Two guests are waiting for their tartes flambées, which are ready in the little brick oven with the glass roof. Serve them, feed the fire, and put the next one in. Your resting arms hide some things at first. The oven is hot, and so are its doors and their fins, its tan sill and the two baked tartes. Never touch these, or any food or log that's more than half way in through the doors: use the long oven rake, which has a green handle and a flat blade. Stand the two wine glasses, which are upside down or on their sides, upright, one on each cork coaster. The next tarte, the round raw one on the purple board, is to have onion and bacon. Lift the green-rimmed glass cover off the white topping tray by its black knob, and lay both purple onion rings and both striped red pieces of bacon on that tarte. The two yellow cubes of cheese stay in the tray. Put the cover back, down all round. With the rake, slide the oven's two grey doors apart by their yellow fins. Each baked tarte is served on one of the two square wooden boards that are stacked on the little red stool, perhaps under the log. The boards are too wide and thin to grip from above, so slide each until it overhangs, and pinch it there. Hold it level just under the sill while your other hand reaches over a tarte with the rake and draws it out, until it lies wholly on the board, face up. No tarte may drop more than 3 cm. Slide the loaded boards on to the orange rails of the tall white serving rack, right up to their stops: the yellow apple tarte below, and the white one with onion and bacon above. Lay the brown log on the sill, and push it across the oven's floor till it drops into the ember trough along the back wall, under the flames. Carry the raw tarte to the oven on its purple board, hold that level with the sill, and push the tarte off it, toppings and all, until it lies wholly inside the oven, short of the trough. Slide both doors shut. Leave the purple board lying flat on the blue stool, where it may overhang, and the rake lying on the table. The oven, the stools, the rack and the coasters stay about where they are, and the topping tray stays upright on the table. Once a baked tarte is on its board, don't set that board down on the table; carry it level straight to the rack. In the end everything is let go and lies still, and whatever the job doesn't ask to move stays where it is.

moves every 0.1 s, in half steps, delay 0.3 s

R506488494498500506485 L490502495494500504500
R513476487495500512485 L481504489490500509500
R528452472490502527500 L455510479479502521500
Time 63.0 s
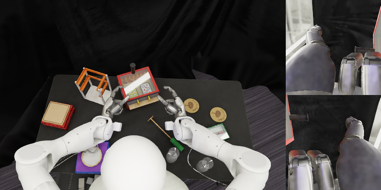C563 R520738371416483552467441426095e598706274 L475742369588484544470552580095e394703280

R540430458486502541500e546498439 L436514466470502530500
R548426431483498553500e555498417 L408516463462502538500e435424450
R553434409482494563500 L393522460455506545500
R552454393480490569500 L380524473457508549500
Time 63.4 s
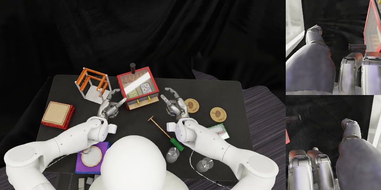C563 R524730367420473553477433430080e603704268 L468743365590500544465558573095e388696277

R543474385480486569500 L381524487461512548500
R537496380480482567500 L380524503465516546500
R531512374480480569500 L379524515469518546500
R525528376478480565500 L385524519473518546500
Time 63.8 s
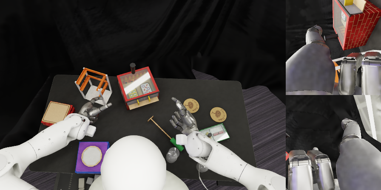C563 R535717343440441555525422443080e614700248 L441748357583548529445563554095e378680268

R521538377478478563500 L385524523475518548500
R515550381475482558500 L385520525475516550500e535464552
R509560383471486554500 L387518525475516552500e550452565
R506570391469490550500 L407508524481512545500
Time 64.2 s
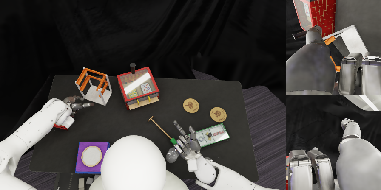C563 R539721319463427557565436459080e618696237 L418752361566575508432554550095e379674270

R506578397467494546500 L425508517484510541500
R508590407463504544500 L449506511488506529500
R511600415458510541500 L470504508493504516500
R522604435456522541500e475558421 L488502503496502506500
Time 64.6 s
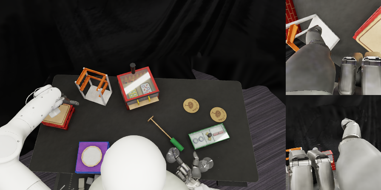C563 R541737291489432573591464480080e617699231 L393756366531594486420533549095e388667281

R533608448454536541500 Le519482513
R556620467451550549500e459550382 Le521476515
R571622484451558555500e459542412 L504496504
R570598498465554550500e465534444
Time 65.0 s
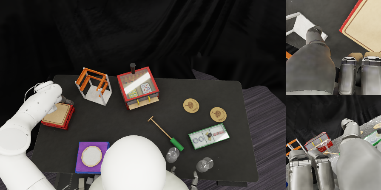C563 R544755279512452587596482477080e614708225 L389756367524596483418529549095e392666285

R565578510477550543500
R541546512488534529500 Le523480513
R523522509495518514500 Le527476516
R510510503496508506500e486502473 L502496506
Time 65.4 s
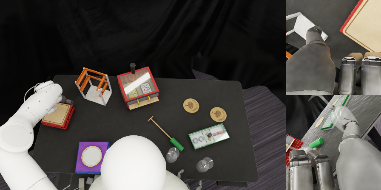C563 R558776277555489583584504445080e607716209 L390756367524596483418529549095e394663287

Re491500477
hold
hold
hold
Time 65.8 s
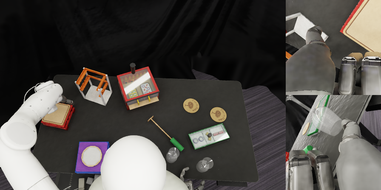C563 R562781279566499575575509435080e603719205 L390756368524595483418530550095e397661289

hold
hold
hold
hold
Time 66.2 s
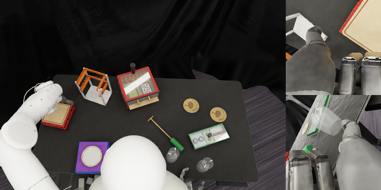C563 R562781279566499575575509435080e603719204 L390756367524595482418530549095e397661289

R508502508
R515504517
R526506529
R532508536502498500500e495496484
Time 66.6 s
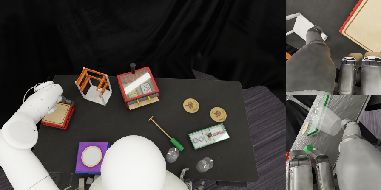C563 R563781279566500575575509434080e603719204 L390756367524596483418530549095e398661289

R532508536e491498477
R530508528
R521506521
R515502515
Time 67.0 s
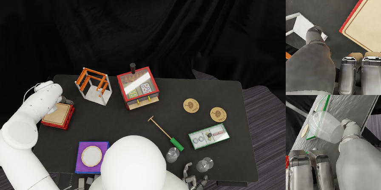C563 R568782286565499576576510435080e603718204 L390756367524596483418530549095e398661289

R508500508e493502486
Re491502485
hold
hold
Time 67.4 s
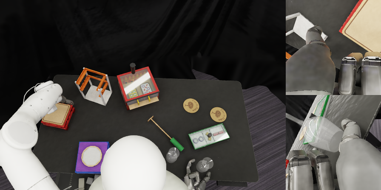C563 R572783290565499576575510435080e603718203 L390756367524596483418530549095e398661289

hold
hold
hold
hold
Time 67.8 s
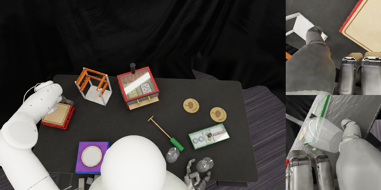C563 R572784290565499576576510435080e602718202 L390756367524596483418530549095e398661289

R500500500500500500460
R498500500500500500460
R498500500500500500460
R500500500500500500460
R500500500500500500460
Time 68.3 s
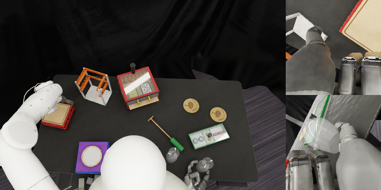C563 R572783290565499576575510435051e602718202 L390756367524596483418530549095e398661289

R500500500500500500460
hold
hold
hold
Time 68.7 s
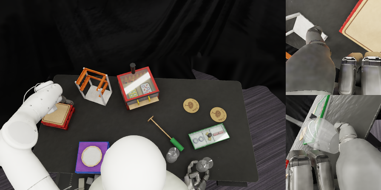C563 R572783290565499576575510435051e603718202 L390756367524596483418530549095e398661289

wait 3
R500484500
R500466500
R500460500
R500460500e509476487
R502478500e501488484
hold
hold
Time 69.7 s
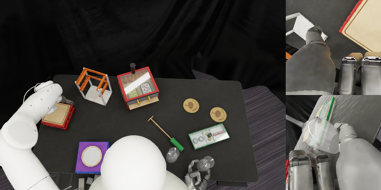C563 R572775290565499576575510435051e605714202 L390756367524596483418530549095e398661289

hold
R501498510499498490490 L500512492
R501494520499498482490 L499526486500498500500
R507486544496496460490 L497538490
R510482564495494442490 L500544496e525516523
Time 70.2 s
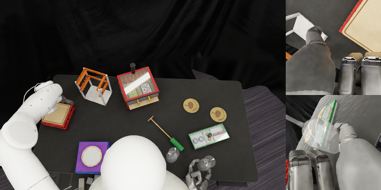C563 R572775290565498576576508435051e605713201 L390756367524596483418529549095e398661289

R511476580494494432490e498524536 L502534498e529508522
R509474586492494426490e494526534 L500518500
R507472586490494426490 L498508494
R505472586490496426490 L497504486
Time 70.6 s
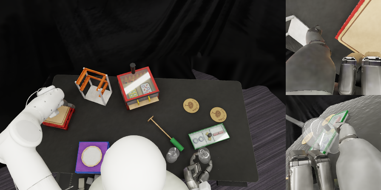C563 R574771303556476580575473440051e606717209 L389765366524596483418529549095e400663291

R505474586489496424490 L495500480
R503476586488496427490 L495500480e508478500
R501476586490498426490e452556501 L495500480e512478503
R501480582490498426490e446558505 L499498478
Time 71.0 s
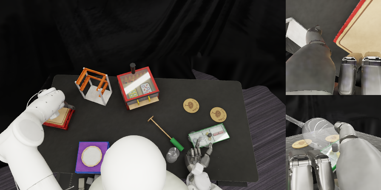C563 R576766320536459584553436445051e604722216 L389766364524596483418530549095e400663292

R499484580488498427490 L495500476
R499482582488500427490 L493500478
R497482580488502427490e477522557 L495500478
R495484578488502427490 L495500476e508482500
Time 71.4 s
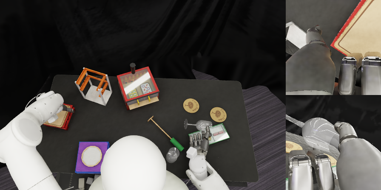C563 R576761340504454589503411454051e596732223 L388766359524596483418529549095e401658291

R491488577488502427490 L495500478e512482503
R491488577490502426490 L499498484
R490490571488504427490e482500565 L500488494
R488492567488506427490e482496561 L500476504
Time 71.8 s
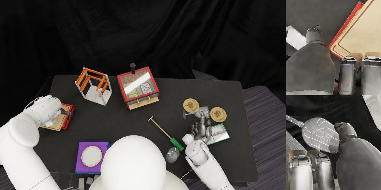C563 R576758356484466593458417462051e593735234 L387765355524596483418529549095e400656289

R487496559488506429490 L500472506
R487492557488504427490 L500472504
R491500543490504440490 L500484502e518484507
R494514538488508441490e437536512 Le521492511
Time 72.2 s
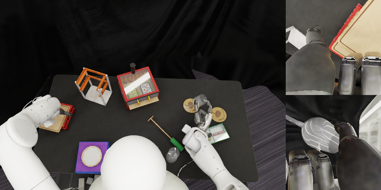C563 R573756371473488596418450471051e590734248 L387762354524596483418529549095e401653289

R498538526491506456490e436534510
R499556512495504478490e438530506
R498542502
R498524500
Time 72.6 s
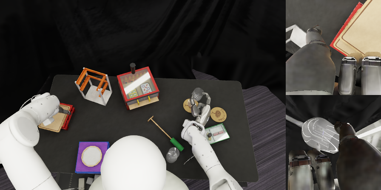C563 R571756378474503596405483475051e582738253 L387759354524596483418530549095e403650289

R498510500
Re490506497 Le510498505
Re492506496 Le510498505
hold
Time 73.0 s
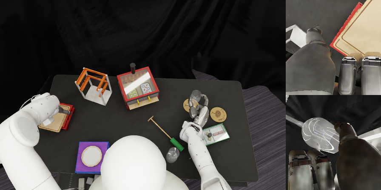C563 R571764379475506597404487476051e574742254 L387759354524596483418529549095e403650289

hold
hold
hold
hold
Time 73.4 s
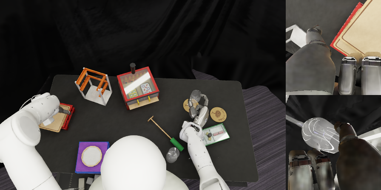C563 R571764379475506597404487476051e573742253 L387759354524596483418530549095e404650290

hold
hold
hold
R500500500500500500535 L510502495498506502500
